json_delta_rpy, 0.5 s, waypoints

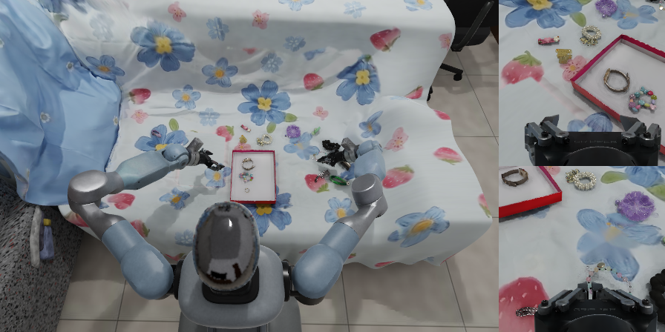R 647 -383 34, 30 55 -78, 88 -47 0, 7. L 598 113 109, 40 -46 -79, -75 -66 0, 90. Camera -137 -48 1365, 49 1 -87, 1 -100 0

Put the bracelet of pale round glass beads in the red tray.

{"right": {"position": {"x": 0.6, "y": 0.0, "z": 24.6}, "rotation": {"roll": 0.0, "pitch": 0.0, "yaw": 0.1}, "grip": 0.00}, "left": {"position": {"x": -0.2, "y": 0.1, "z": -0.4}, "rotation": {"roll": 0.1, "pitch": 0.0, "yaw": -0.1}, "grip": 0.87}}
